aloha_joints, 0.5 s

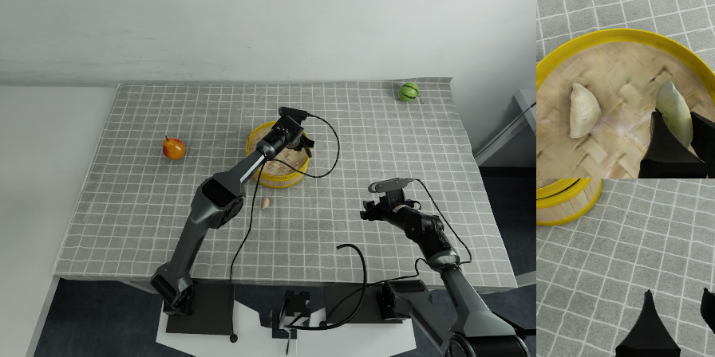R joints 3 55 -28 16 30 -23, 244 -254 131, 59 17 -79, 27 -96 -1, 45. L joints -38 132 -125 12 62 -28, 466 -21 107, 42 -10 -90, -25 -97 -1, 24. Camera -114 32 942, 47 2 -88, 3 -100 -1
[-0.668, 2.311, -2.178, 0.218, 1.089, -0.488, 0.24, 0.052, 0.967, -0.488, 0.276, 0.517, -0.396, 0.45]

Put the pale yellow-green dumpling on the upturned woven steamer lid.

[-0.656, 2.349, -2.167, 0.221, 1.028, -0.492, 0.00, 0.052, 0.967, -0.488, 0.276, 0.517, -0.396, 0.45]
